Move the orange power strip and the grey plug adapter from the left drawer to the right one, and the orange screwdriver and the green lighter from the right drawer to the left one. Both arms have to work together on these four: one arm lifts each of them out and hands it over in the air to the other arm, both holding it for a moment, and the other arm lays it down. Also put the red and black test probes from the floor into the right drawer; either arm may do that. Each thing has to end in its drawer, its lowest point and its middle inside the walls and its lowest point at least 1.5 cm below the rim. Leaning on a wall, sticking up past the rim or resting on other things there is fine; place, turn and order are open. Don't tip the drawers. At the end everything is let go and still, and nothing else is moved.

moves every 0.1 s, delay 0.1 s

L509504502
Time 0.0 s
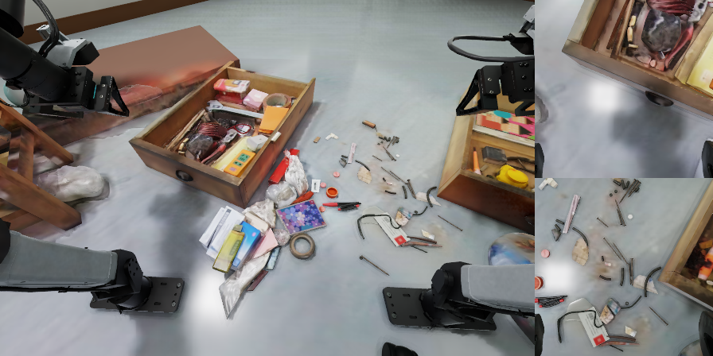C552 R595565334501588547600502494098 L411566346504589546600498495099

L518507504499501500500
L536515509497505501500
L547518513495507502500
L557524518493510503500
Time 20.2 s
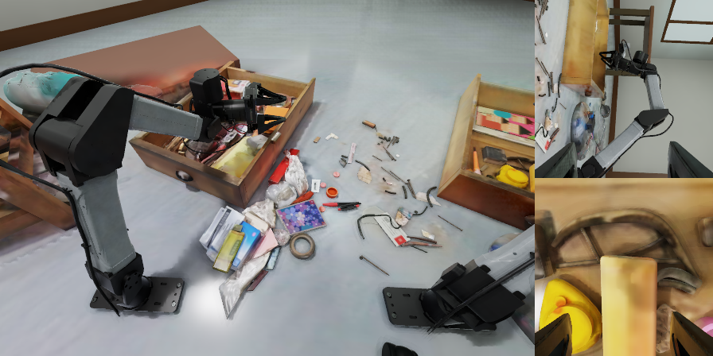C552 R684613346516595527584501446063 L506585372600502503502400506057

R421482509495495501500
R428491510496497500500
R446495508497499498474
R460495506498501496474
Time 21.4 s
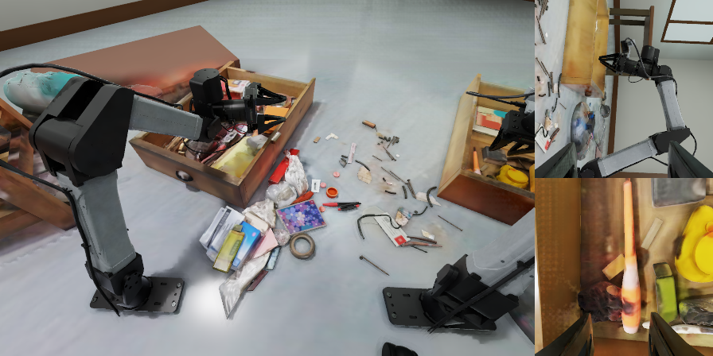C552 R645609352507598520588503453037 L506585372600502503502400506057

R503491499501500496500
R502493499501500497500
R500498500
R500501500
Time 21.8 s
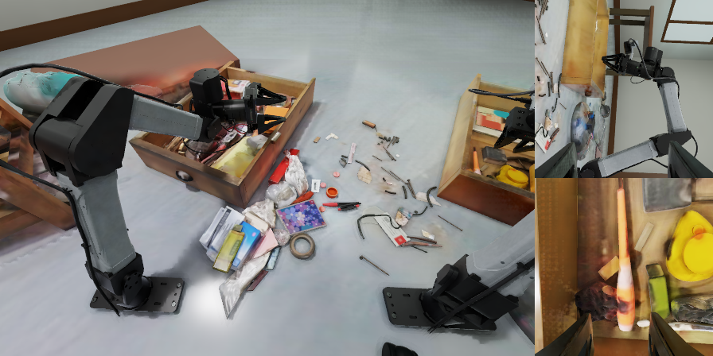C552 R646606351511597521588501452037 L506585372600502503502400506057

R499503500
R500502500
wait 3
R500509499
R500517499499500501500
R501532498496500502500
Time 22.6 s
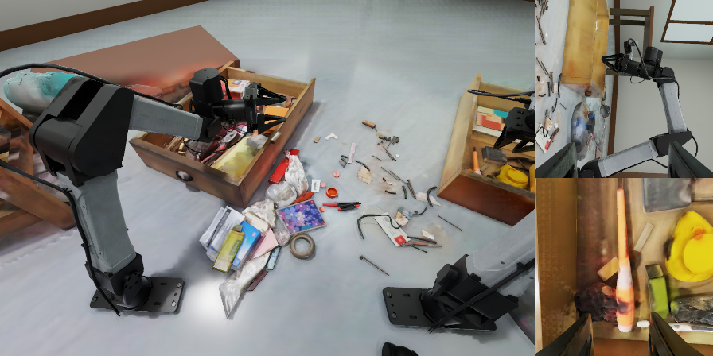C552 R646607351511597521588500452037 L506585372600502503502400506057

R503540498495500503500
R504546500495500503500
R504552500494500504500
R504547501495500503500
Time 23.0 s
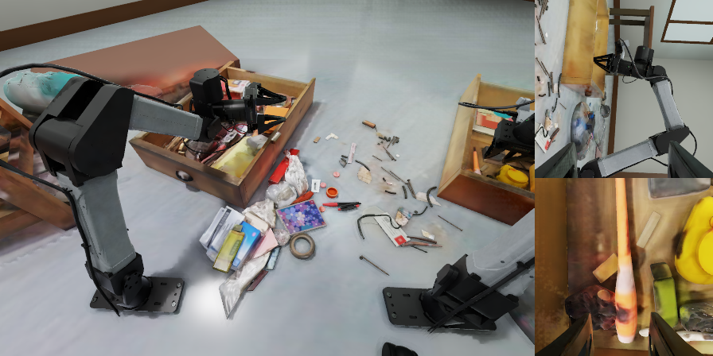C552 R645617350509598517588501452037 L506585372600502503502400506057

R505538502
R505530502
R505528502
R504527501
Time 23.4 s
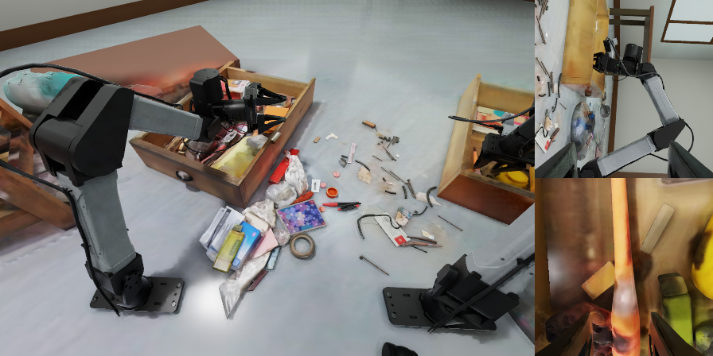C552 R646626350507599515588501452037 L506585372600502503502400506057

R503528500
R502522499
R502517499
R502513499
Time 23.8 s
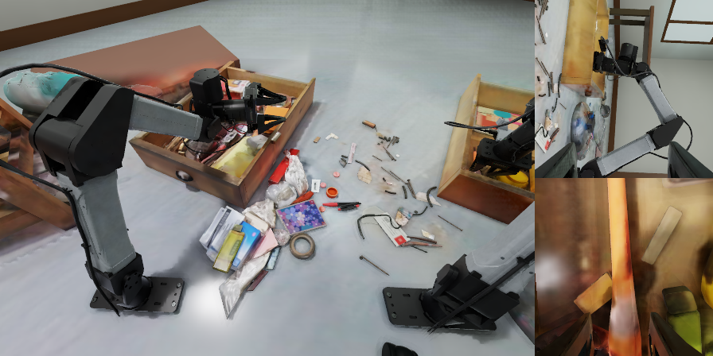C552 R646630351508598516588501452037 L506585372600502503502400506057

R501512498
R500512497
R500512497497500501500
R500511497
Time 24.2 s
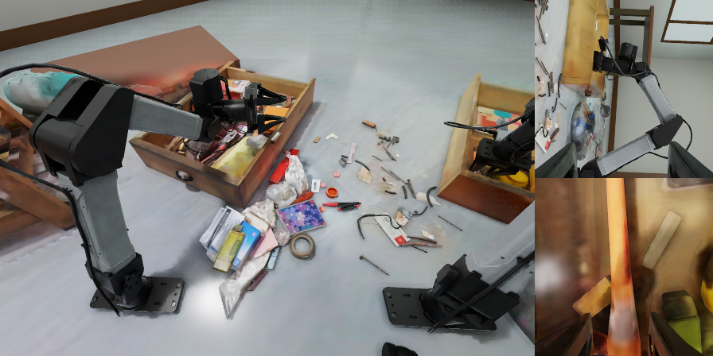C552 R647631351508598516588501452037 L506585372600502503502400506057

R500507497
R500503498
hold
hold
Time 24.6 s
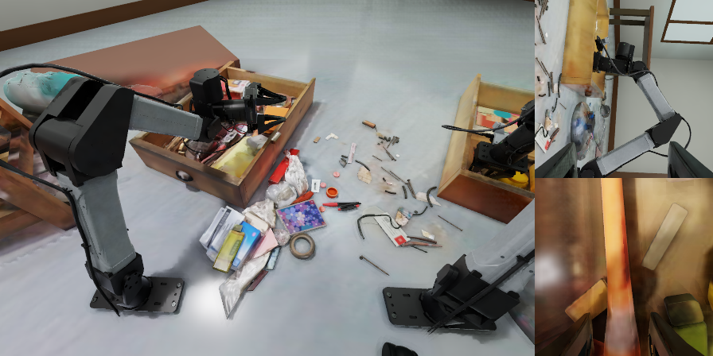C552 R647634351507599514588500452037 L506585372600502503502400506057

hold
R500500500500499500464
R500500500500499500464
R500500500500500501481
R499500500500500501481
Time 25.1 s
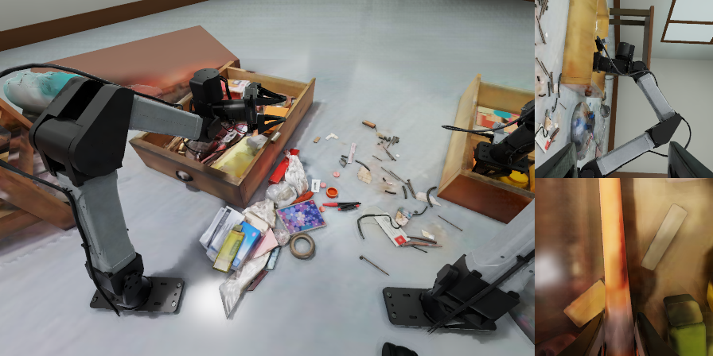C552 R647634351508599514588500453020 L506585372600502503502400506057

R499500500500500501481
R499490500
R499481500
R499460499
R499441499
R496423499506504499490
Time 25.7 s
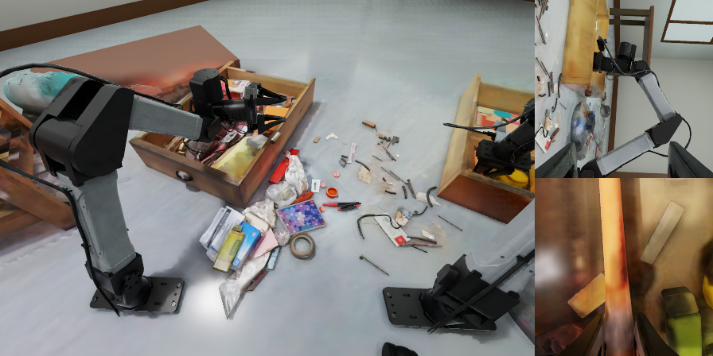C552 R647630351506599512588500453020 L506585372600502503502400506057

R490411497511508500490
R473410498519513503490
R460413503527517506490
R442431510532517511490
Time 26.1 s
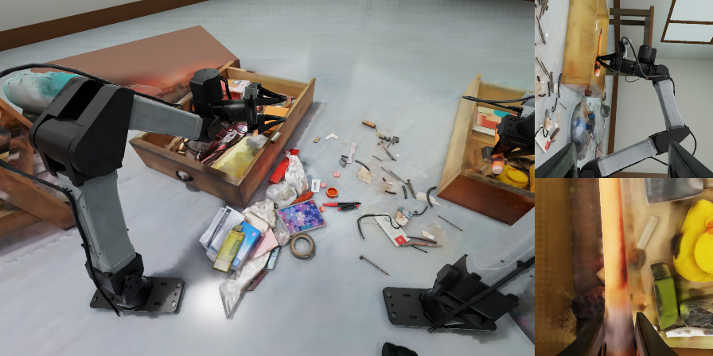C552 R645609351509597522585504447020 L506585372600502503502400506057

R429448517535515515490
R421466527536510519490
R423471534538507521490
R426471538538504524490
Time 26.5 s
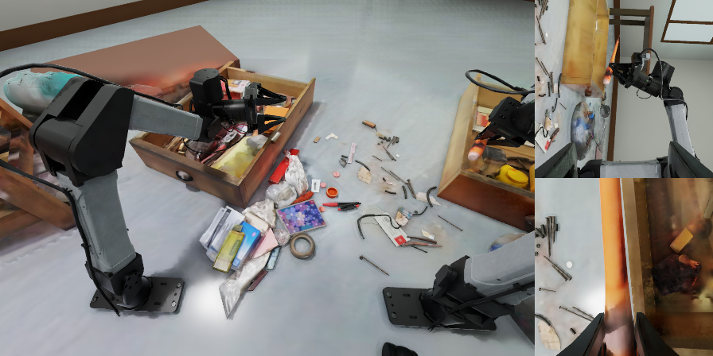C552 R623598352501589545575529441020 L506585372600502503502400506057

R427467540538502526490
R426463541537498528490
R424460539535494530490
R424458537533490532490
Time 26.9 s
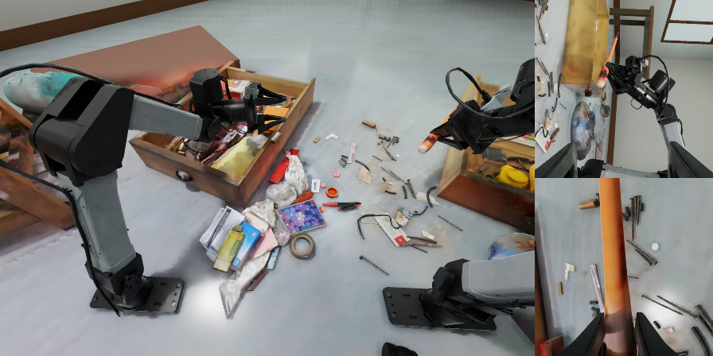C552 R599599359481572566563561451020 L506585372600502503502400506057

R423456535530487533490
R423455533527484533490
R422454531524481533490
R422459528520477533490
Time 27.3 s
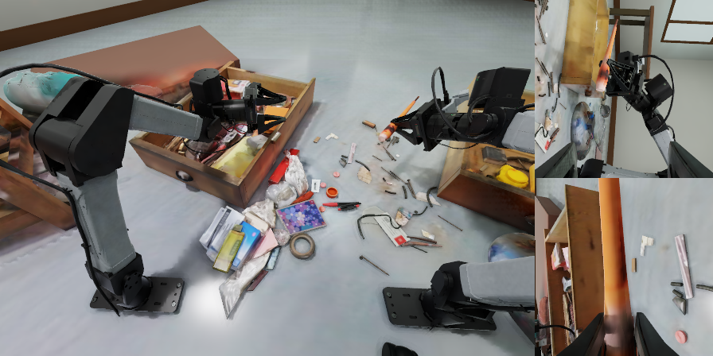C552 R575596367454548574544585472020 L506585372600502503502400506057

R422463523516475532490
R422464518513472530490
R422462514512470529490
R425460512511470525490
